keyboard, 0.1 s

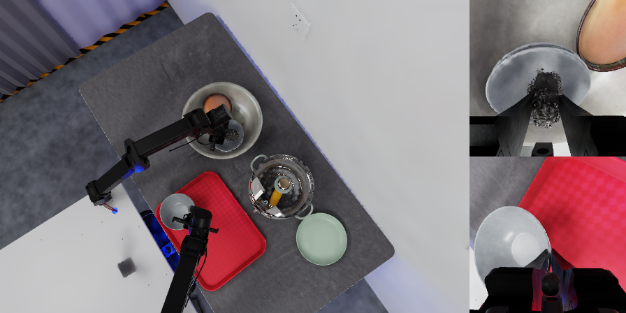R -168 1223 33, -21 87 44, 90 35 -27, 4. L -51 1210 365, 32 94 10, 27 -19 95, 33. Camera 1300, -1 98 22, 100 1 0

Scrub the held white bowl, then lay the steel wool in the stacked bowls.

R> f3 x4 L> f6 x33
